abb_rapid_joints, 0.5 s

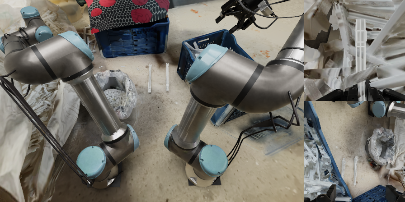R joints 52 -83 64 -48 -63 -44, 490 -302 457, 0 58 -82, 0 82 58, 88. L joints -52 -125 -75 -67 97 21, 629 612 123, -4 13 -99, -31 94 14, 15. Camera -172 16 934, 53 -2 -85, -2 -100 1
T_ROB_R: MoveAbsJ [52.0,-82.7,63.5,-47.8,-63.1,-43.7], vmax, fine, tool0;
T_ROB_R: g_MoveTo 87.6;
T_ROB_L: MoveAbsJ [-51.6,-124.7,-75.1,-67.2,97.4,20.6], vmax, fine, tool0;
T_ROB_L: g_MoveTo 15.1;

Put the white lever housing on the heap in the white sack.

T_ROB_R: g_MoveTo 87.4;
T_ROB_L: MoveAbsJ [-51.6,-125.1,-75.8,-66.2,97.4,20.6], vmax, fine, tool0;
T_ROB_L: g_MoveTo 0.3;
